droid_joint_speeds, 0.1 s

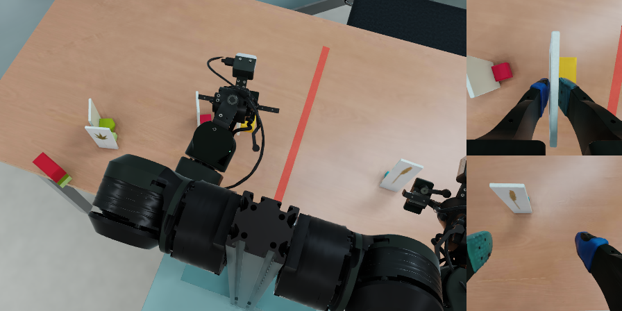R joints -24 36 25 119 43 -1 -61, 255 -292 221, 64 -2 -77, -3 -100 0, 74. L joints -13 1 8 93 5 15 74, 355 136 161, 53 8 -84, 13 -99 -1, 5. Camera -108 -5 970, 38 13 -92, 33 -95 0

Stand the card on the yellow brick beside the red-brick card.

[0.00, 0.00, 0.00, 0.00, 0.00, 0.00, 0.00, 0.22, 0.08, -0.05, 0.13, -0.31, -0.21, 0.06, -0.45, 1.00]
